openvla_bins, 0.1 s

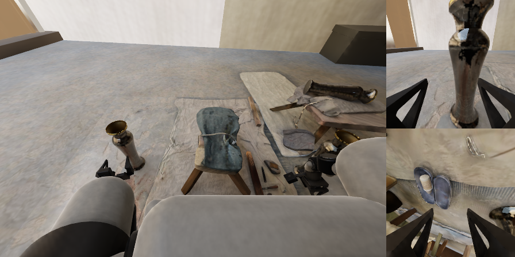R 559 297 641, 24 89 38, 16 -42 89, 61. L -359 150 636, -22 -81 54, 97 -16 16, 90. Base. Camera 731, 1 -70 -71

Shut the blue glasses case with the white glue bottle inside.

128 135 131 128 127 128 149 128 128 128 128 128 128 254 128 128 128
